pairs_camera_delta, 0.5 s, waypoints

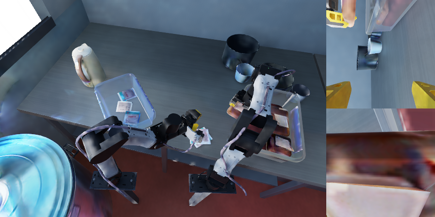R 368 10 830, 0 53 85, 75 55 -35, 71. L 163 56 843, 83 -28 48, -10 77 63, 64. Camera 890, -1 -56 -83

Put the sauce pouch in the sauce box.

R: position x=+80 y=+21 z=-24 rotation rx=+0.5 ry=-6.9 rz=-16.6 grip=-5 | L: position x=+12 y=+21 z=+14 rotation rx=-25.8 ry=-16.0 rz=+2.0 grip=+2
